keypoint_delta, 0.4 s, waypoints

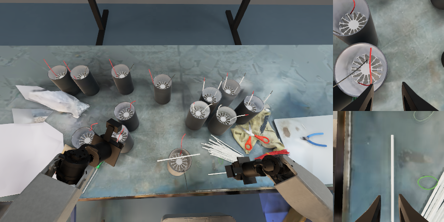R 303 756 72, -39 92 -4, -10 0 99, 22. L -161 599 161, 28 82 50, 88 -1 -48, 35. Camera 795, 2 90 44, 100 -3 0

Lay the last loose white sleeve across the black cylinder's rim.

R500528505500499494499500503 L500500500504500498496500502
